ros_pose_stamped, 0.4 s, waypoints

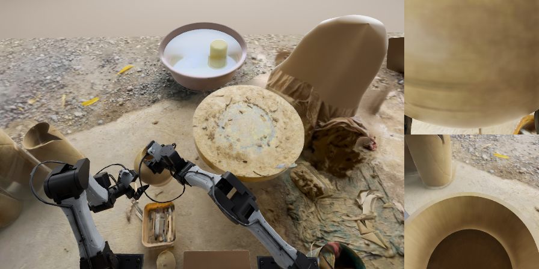R 428 233 -2, 44 79 -43, 87 -50 -2, 73. L 354 295 -110, 61 -59 -53, -69 -73 2, 98. Camera 28 -9 892, 50 1 -87, 2 -100 0
right_pose: {position: {x: 0.4281, y: 0.2327, z: -0.0019}, orientation: {x: -0.734, y: -0.419, z: -0.458, w: 0.275}}
right_gripper: {position: 0.0727}
left_pose: {position: {x: 0.3538, y: 0.2952, z: -0.1101}, orientation: {x: 0.813, y: -0.318, z: 0.450, w: 0.187}}
left_gripper: {position: 0.0982}

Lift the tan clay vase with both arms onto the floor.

right_pose: {position: {x: 0.4159, y: 0.2473, z: 0.0050}, orientation: {x: -0.721, y: -0.420, z: -0.468, w: 0.291}}
right_gripper: {position: 0.0322}
left_pose: {position: {x: 0.3781, y: 0.2999, z: -0.1072}, orientation: {x: 0.777, y: -0.340, z: 0.502, w: 0.169}}
